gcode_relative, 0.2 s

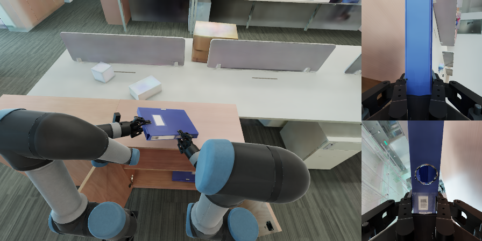R 435 0 955, 82 56 -4, -25 31 -92, 32. L 452 178 1011, 52 -75 -40, 26 -31 92, 33. Camera -102 -4 1757, 63 0 -78, 3 -100 3

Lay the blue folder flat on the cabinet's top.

T1 G91 G1 X0.0 Y0.0 Z0.0 A0.0 B0.0 C0.0 S47.8
T2 G91 G1 X0.0 Y0.0 Z0.0 A0.0 B0.0 C0.0 S19.6
